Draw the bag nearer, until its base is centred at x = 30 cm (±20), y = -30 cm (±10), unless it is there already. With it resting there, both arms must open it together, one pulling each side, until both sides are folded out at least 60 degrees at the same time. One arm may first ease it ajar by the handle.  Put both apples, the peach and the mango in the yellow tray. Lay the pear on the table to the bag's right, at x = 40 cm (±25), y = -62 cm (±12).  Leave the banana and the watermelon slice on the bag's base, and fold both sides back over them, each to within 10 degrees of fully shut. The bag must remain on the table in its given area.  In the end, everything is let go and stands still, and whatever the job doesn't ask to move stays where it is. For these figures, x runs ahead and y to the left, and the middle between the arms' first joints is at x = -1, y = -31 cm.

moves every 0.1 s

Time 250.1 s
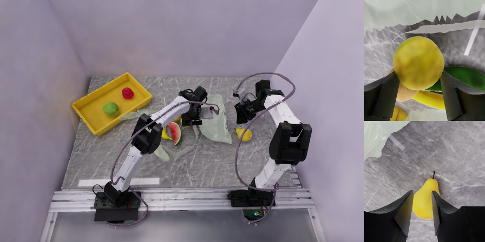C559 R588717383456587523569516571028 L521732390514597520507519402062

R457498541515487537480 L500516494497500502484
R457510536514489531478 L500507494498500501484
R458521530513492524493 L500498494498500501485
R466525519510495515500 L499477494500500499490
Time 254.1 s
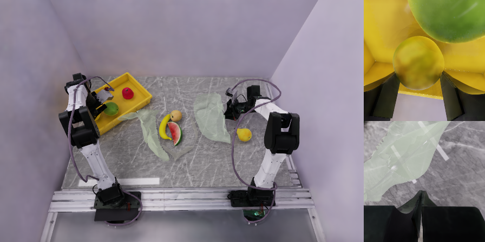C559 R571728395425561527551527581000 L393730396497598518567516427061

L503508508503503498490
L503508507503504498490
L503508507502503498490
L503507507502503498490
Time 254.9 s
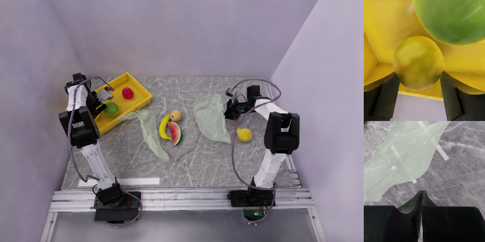C559 R570728395425561527551527581000 L393730397497598521566518427061

L504507503501502497490
L504507503500502497490
L504508502500502497490
L504507502500502497490
L504507502500502497490
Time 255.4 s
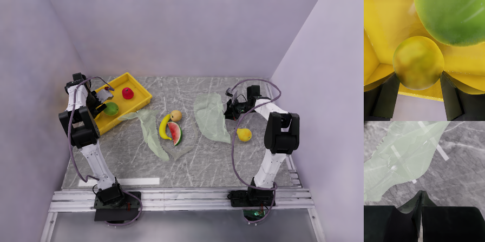C559 R570728395425561527551527581000 L393730398497598521565518427061

L504507501500502497490
L504507500500502497490
L504507500499501497490
L504507500499501497490
L505507500499501497520
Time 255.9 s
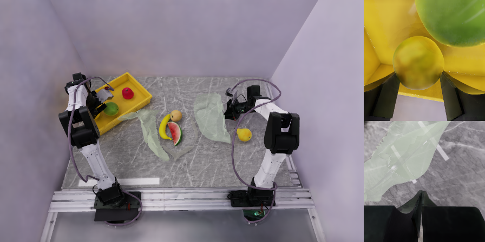C559 R570728395425561527551527581000 L393730398497598522565519426062

L505507500499501497520
L504507500499501497518
L504500497
L502489498
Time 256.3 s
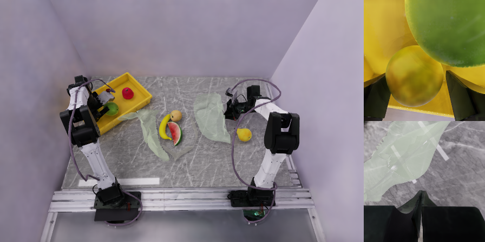C559 R570728395425561527551527581000 L394735398500598520565515426080

L501487499
L500487499
L500487499
L499487499
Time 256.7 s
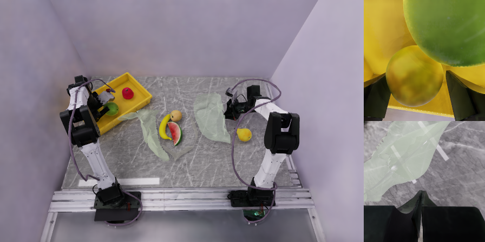C559 R570728395425561527551527581000 L394735398500598520565515426080

L499479500
L499473500
L502453501
L505436502
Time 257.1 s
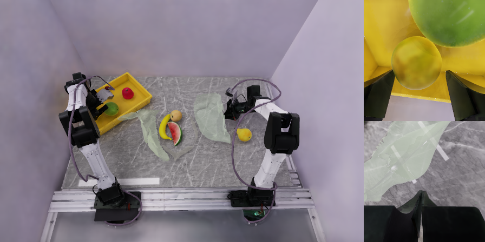C559 R570728395425561527551527581000 L394730397500598520565515426080

L531434500502499498500
L557441495502498495500
L582459488499497492500
L593469489499495490500
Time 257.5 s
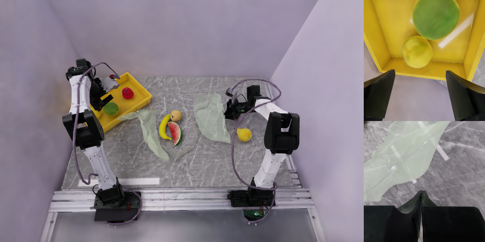C559 R570728395425561527551527581000 L410707399502596526563519425080

L592478488499493489500
L588482488498491488500
L585484490499489489500
L585484492499489489500
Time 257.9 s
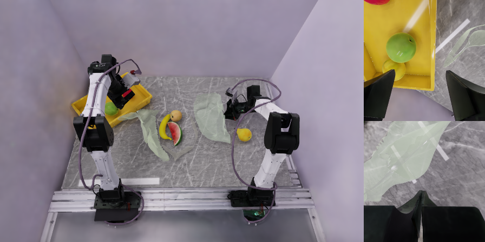C559 R570728395425561527551527581000 L439700397511596526565513425080

L587486494500489489500
L588486496500489488500
L589490498500489488500
L589494500499489487500
